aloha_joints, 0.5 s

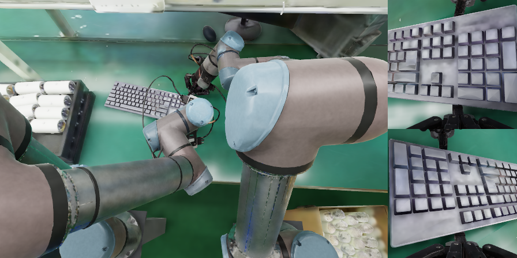R joints 96 -56 99 -129 -58 23, 573 69 31, -12 51 -85, 34 83 45, 1. L joints 36 -79 134 -140 -67 -222, 414 100 25, 26 30 -92, -16 -92 -35, 0. Camera 78 -1 768, 40 5 -91, 6 -100 -3
[0.627, -1.382, 2.347, -2.450, -1.173, -3.877, 0.00, 1.679, -0.973, 1.726, -2.243, -1.016, 0.409, 0.01]

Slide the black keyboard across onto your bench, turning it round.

[0.589, -1.389, 2.330, -2.397, -1.174, -3.993, 0.00, 1.686, -0.978, 1.722, -2.184, -1.017, 0.332, 0.00]
